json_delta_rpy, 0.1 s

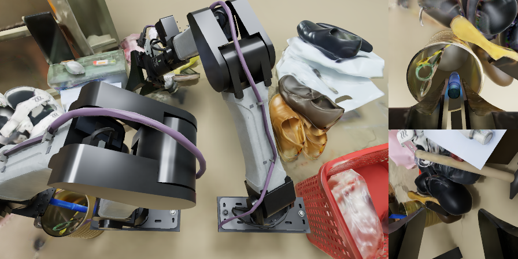R 358 201 211, -7 87 -48, 46 -40 -79, 62. L 20 360 218, 14 47 -87, 98 -21 5, 13. Camera -85 3 743, 49 2 -87, 1 -100 -1

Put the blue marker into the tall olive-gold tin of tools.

{"right": {"position": {"x": 3.7, "y": 8.2, "z": -1.7}, "rotation": {"roll": 0.8, "pitch": -3.6, "yaw": 2.1}}, "left": {"position": {"x": 0.3, "y": -1.5, "z": -9.0}, "rotation": {"roll": -0.3, "pitch": 0.1, "yaw": 0.0}, "grip": 0.00}}
